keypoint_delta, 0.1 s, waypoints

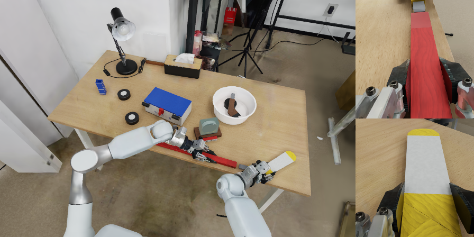R 440 939 427, 80 40 44, 48 -1 -87, 50. L 183 942 472, 87 41 -29, -32 0 -95, 28. Camera 952, 0 79 61, 100 0 0

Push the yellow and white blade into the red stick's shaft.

R494501500520499463479500538 L500500499508500527490500474
